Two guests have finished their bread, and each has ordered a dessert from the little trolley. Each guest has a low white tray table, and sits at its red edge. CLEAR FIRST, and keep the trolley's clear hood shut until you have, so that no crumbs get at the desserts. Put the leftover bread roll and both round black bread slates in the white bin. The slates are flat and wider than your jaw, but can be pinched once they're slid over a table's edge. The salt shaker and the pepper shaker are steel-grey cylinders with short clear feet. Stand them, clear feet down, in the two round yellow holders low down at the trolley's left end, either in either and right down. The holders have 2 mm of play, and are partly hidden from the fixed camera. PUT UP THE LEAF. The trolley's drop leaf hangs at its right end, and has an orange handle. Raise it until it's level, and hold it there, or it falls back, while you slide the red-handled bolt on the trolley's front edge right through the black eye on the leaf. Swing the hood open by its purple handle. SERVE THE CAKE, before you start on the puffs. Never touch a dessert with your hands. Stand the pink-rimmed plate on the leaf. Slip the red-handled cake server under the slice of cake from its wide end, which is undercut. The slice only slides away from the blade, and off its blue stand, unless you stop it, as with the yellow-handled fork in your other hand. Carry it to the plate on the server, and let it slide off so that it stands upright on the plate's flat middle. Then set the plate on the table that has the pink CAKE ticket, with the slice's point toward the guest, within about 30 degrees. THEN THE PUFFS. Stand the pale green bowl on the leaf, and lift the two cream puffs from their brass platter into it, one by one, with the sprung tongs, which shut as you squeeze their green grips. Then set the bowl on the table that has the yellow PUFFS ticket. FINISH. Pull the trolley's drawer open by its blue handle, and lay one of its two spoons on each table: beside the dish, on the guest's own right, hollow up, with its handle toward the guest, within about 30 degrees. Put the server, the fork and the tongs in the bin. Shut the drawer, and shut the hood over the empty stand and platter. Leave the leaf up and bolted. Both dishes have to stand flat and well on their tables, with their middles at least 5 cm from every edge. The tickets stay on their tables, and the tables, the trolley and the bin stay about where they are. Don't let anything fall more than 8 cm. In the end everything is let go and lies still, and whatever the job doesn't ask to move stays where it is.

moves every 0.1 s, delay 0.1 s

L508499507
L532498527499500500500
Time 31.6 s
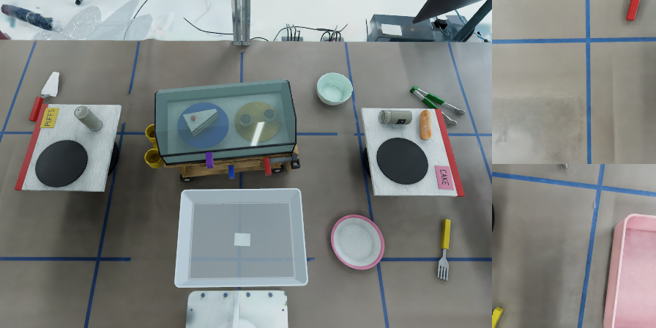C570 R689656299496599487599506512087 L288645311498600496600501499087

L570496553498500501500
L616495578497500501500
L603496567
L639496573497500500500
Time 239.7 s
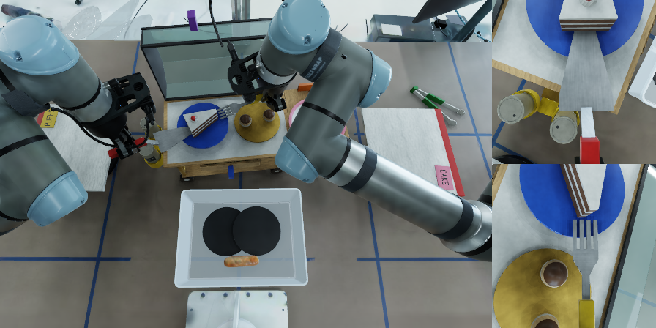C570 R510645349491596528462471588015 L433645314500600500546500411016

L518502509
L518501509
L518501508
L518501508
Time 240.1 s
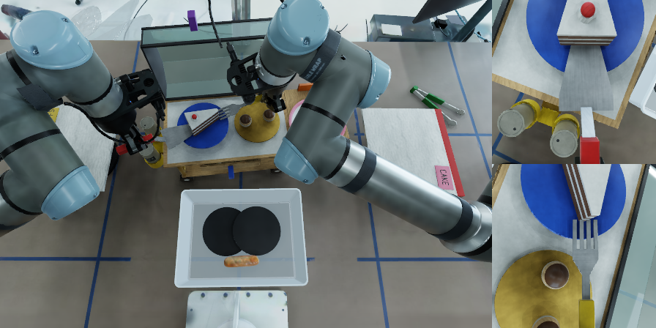C570 R509645349491596528462471588015 L438645316500600500546500411016

L518501508
L518502509
L518502509
L518502509
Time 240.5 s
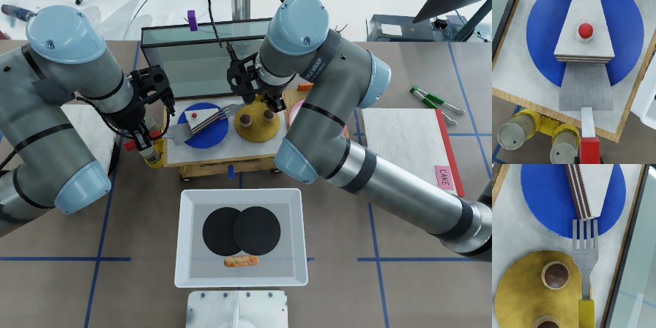C570 R509645349491596528462471588015 L441645318500600500546500411016

L519502509
L514501506
L510501504
R504498503 L506501502
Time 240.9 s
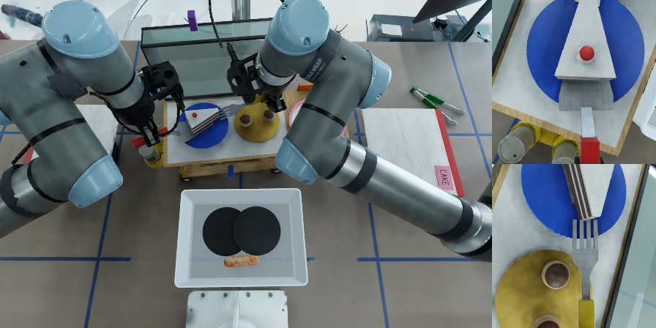C570 R509645349491596528462471588015 L445645320500600500546500411016

R508497505 L503501501
R508497505 L502502500
R509494506 L500497499501500498490
R510492506 L497493498502500495490
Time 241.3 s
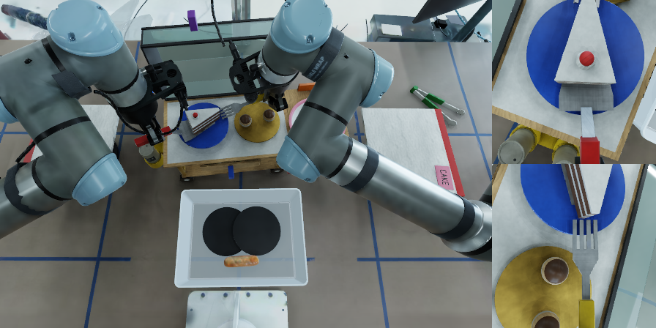C570 R511645350491596528463471588015 L446645320500600500546500411016

R510489506 L496488497503500494490
R509486505 L495483497504500493490
R508483505 L494480498504500493490
R508482504 L495478498504500494490
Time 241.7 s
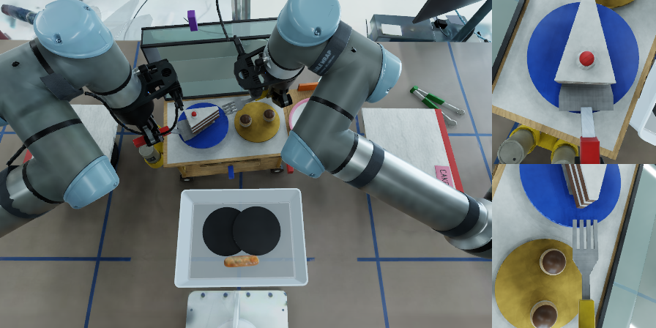C570 R513642351491596528463471588015 L446643320504600502546500411016

R506484504 L496483499503500495490
R504487503 L497487500502500497490
R502490502 L497492500
R501492502 L498495500
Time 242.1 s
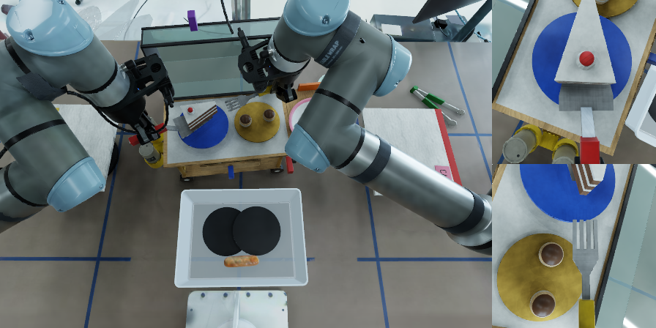C570 R515639352492596528463471588015 L445639319508600504546500411016

R500493501 L498497500
R500493501 L498498500
R500494501 L498498500
R500494501
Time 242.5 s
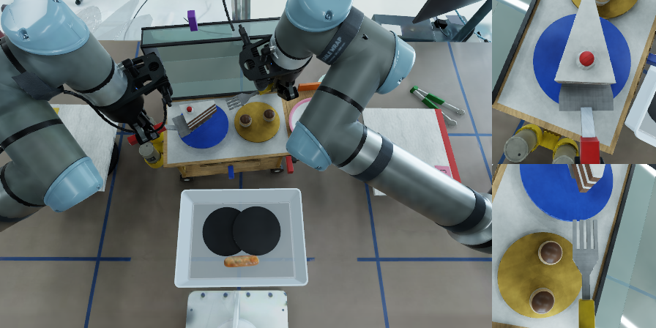C570 R515638352492596528463471588015 L445639319509600505546500411016

R500494501
R500494501
R499495501
R499496501
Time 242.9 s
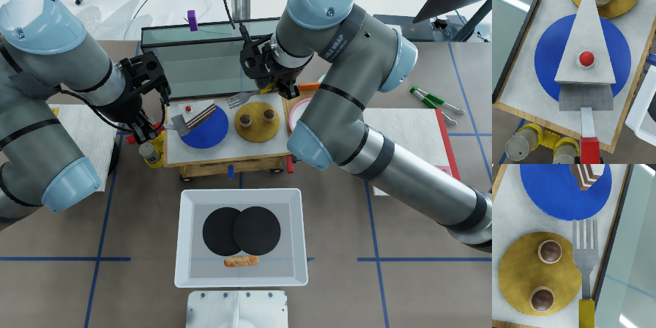C570 R516637352492596528463471588015 L445638319509599505546500411016

R499497501
R499497501
R499498501
R499498501
R499498500
hold
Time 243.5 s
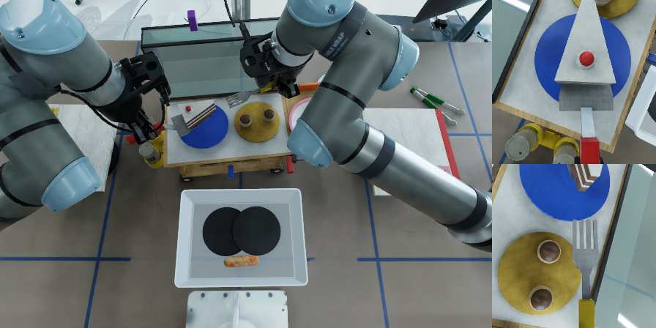C570 R516636352491596528462471588015 L445638319509599505546500411016

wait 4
R501509487498501501490
R503527451495505502490
R508547402491510504490
R507545407492509504490
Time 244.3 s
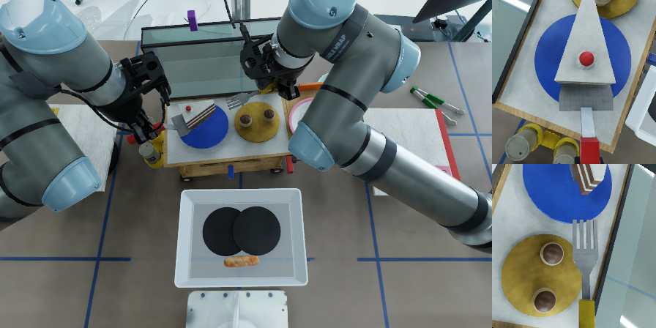C570 R516639346491596526465472589015 L445638319509599505546500411016

R515551373489512504490
R513537401491509503490
R521537379489512504490
R526530374488513504490
